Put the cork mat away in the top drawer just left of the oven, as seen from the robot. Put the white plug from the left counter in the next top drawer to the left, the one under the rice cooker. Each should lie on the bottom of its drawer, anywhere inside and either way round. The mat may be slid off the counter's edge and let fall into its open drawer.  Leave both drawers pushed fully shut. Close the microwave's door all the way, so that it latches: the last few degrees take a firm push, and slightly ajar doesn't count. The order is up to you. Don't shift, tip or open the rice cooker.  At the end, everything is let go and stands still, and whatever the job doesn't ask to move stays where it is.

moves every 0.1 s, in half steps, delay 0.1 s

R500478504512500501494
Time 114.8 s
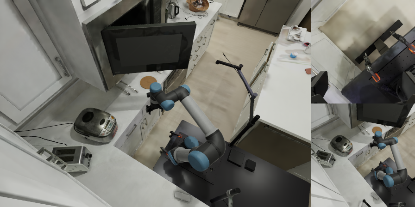C556 R500790424501600498596500528085

R501456506522500505494
R500410513546500509480
R501370520566500513480
R502334523586500517469
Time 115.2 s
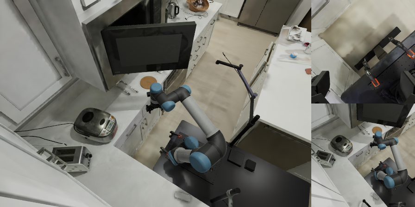C556 R500784425499599510596499528079

R501308526598500520471
R502290528605500521464
R504280527610502521470
R504276527611502523463
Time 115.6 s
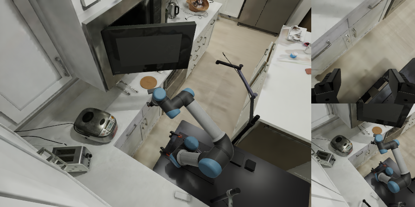C556 R500761429492587549596494527050

R506272526613502523469
R505270529611502524465
R505270533611502524471
R502284555601502521474
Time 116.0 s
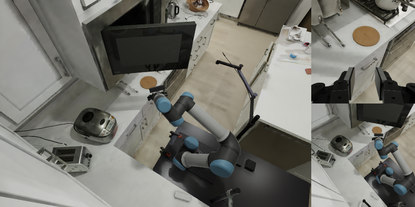C556 R500733433485554583597492523019

R500298575591502519481
R499336587570502513489
R496368593555502509494
R496410584537502504500
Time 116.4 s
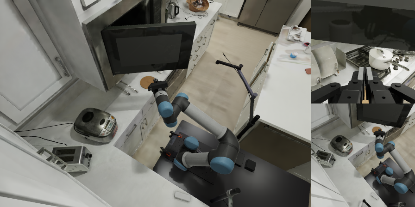C556 R500710442482520596598492520001

R496440571526502503500
R494466558516500501500
R495482549509500500500
R494492543
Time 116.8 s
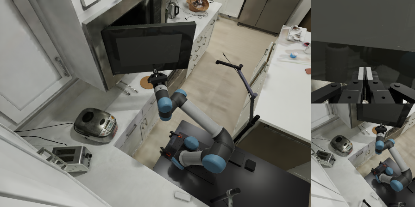C556 R499702450482509598598491518001

R495498540
R499500545499498503499
R505502548496494506499
R516502566495488513499
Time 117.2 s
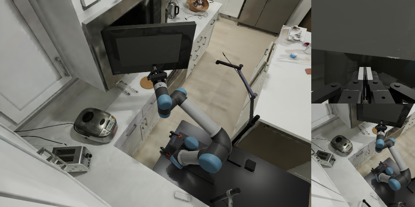C556 R499702455482508598598492519001

R523502580493482519499
R532502604491474527499
R537504624489468532499
R536504649485464538499
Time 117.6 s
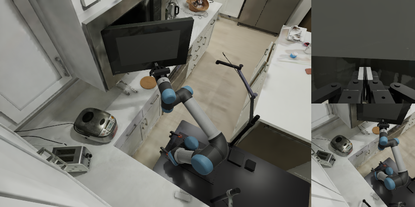C556 R502701466473509596596501527001

R535506665484460541499
R525506678481460540499
R519504688480460541499
R506504692478460537499
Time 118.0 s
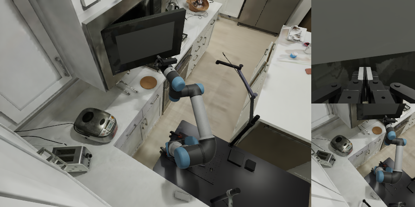C556 R504702486456509589589518542001

R493504694478462537499
R477504693476462534499
R465504692476464534499
R458504677476466529499
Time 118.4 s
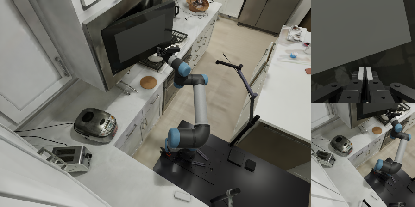C556 R502701511439509579576537554001

R455506661479470526499
R461506632483476519499
R468506604485480516499
R478506570490488511499
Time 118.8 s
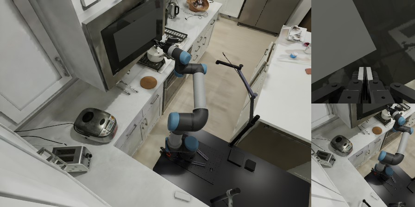C556 R498702527431509572567547558001

R485504543495492507499
R492504524495496504499
R494504512
R496504506
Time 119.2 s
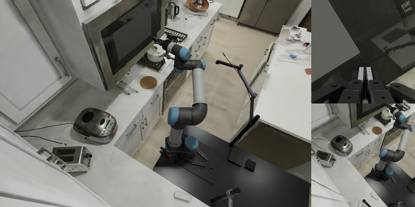C556 R496702532429508570563550559001

R497504504
R496504502
hold
hold
